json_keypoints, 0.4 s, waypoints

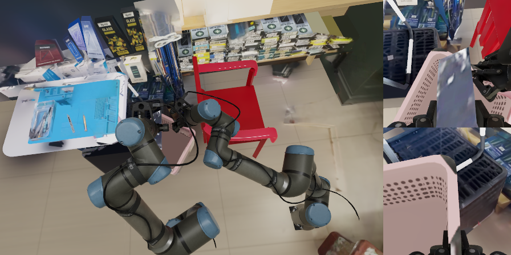R 466 293 577, 30 55 -78, 81 -58 -10, 12. L 375 353 737, 47 -3 -88, -6 -100 0, 47. Camera -21 171 1516, 43 4 -90, -10 -99 -9
{"right": {"points": [430.4, 227.8, 671.2, 453.1, 302.8, 578.9, 479.1, 284.0, 575.7]}, "left": {"points": [317.9, 357.2, 842.8, 372.7, 319.9, 737.3, 377.0, 386.5, 737.1]}}

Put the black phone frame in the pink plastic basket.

{"right": {"points": [430.5, 227.8, 670.9, 458.2, 299.3, 578.0, 474.3, 287.6, 576.0]}, "left": {"points": [317.5, 356.7, 697.7, 372.8, 339.5, 591.8, 374.2, 366.5, 591.6]}}
